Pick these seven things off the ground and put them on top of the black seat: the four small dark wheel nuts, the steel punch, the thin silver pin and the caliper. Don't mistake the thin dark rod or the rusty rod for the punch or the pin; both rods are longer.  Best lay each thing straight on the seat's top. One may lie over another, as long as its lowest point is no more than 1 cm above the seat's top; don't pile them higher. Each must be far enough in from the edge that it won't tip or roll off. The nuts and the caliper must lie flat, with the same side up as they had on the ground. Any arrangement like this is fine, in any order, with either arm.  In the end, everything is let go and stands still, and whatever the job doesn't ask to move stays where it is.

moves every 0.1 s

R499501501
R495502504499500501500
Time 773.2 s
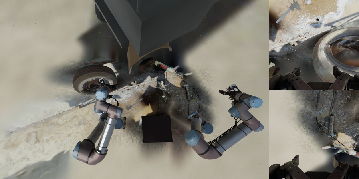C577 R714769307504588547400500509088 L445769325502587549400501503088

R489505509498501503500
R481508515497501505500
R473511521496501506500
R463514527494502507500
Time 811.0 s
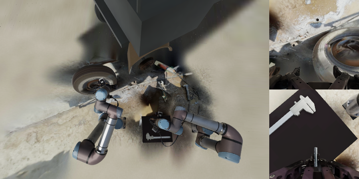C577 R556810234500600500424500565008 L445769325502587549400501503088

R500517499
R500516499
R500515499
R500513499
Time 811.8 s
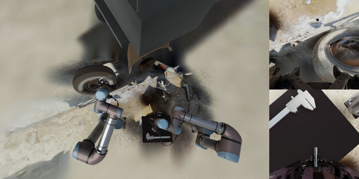C577 R556816234500600500424500565008 L445769325502587549400501503088

R500502499500500500516
R500501499500500500516
R500501499500500500516
R500496499500500500510
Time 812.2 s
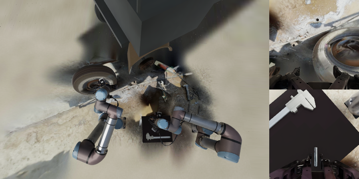C577 R556816234500600500424500565024 L445769325502587549400501503088

R500491500
R501485501500501500500
R502479502500502500500
R501481502
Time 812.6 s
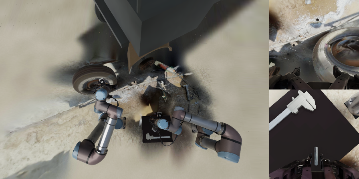C577 R556815234500600500424500565024 L445769325502587549400501503088

R501485502
R501490502
R500493502
R500495501
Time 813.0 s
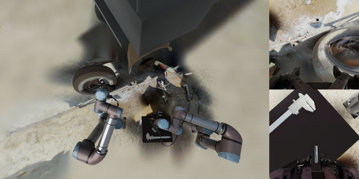C577 R556812234500600500425500566024 L445769325502587549400501503088

R500496501
R500498501
hold
hold
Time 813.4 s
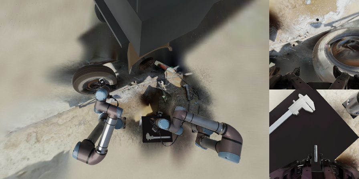C577 R556811234500600500425500566024 L445769325502587549400501503088

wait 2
R502500505500501500500
R508498522500505500500
R519495546500510500500
R534492573499516500500
R552488598499522500500
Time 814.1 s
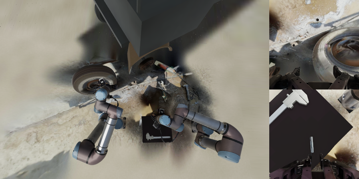C577 R560809244499600500430500572024 L445769325502587549400501503088

R571485617499528500500
R560488595500523499500
R575487601500527499500
R591487603500530499500
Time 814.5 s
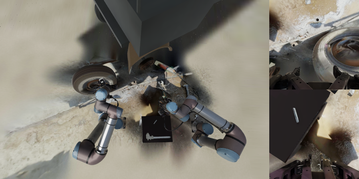C577 R574806267499600500445500583024 L445769325502587549400501503088

R576490581500524499500
R593488584500527500500
R605488582500530500500
R587491563500524500500
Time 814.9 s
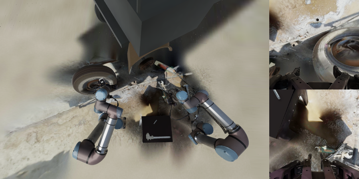C577 R598802291500600500468500595024 L445769325502587549400501503088

R598491561499527500500
R603491554499527500500
R609491549499528500500
R606492541499527500500
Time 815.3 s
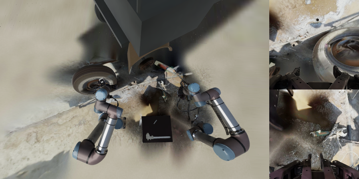C577 R623800305500600500490500600024 L445769325502587549400501503088

R593494530500524500500
R570496519500518500500
R546498511500512500500
R527499505500507500500
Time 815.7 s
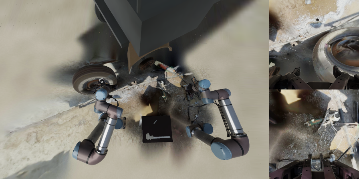C577 R640798311500600500506500600024 L445769325502587549400501503088

R514500502499504500500
R506501500
R503501500
hold
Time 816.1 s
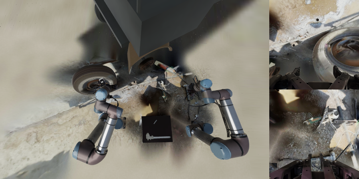C577 R644798311500600500509500600024 L445769325502587549400501503088

hold
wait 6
L501511502498500500500
L504543508494501501500
L506589511488503503500
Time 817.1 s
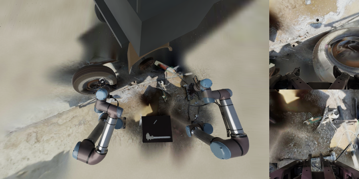C577 R644798311500600499510501600024 L445770326502588548400501503088

L506640508480504504500
L504624504483504503500
L500654489478505503500
L498616487483504502500
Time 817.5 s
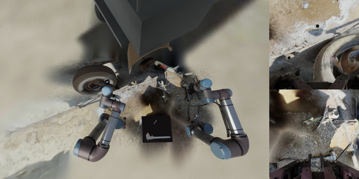C577 R644798311500600500510500600024 L447804328501594533400498507088

L494642468479504502500
L494608471484503501500
L489629450480503501500
L491596458485502501500
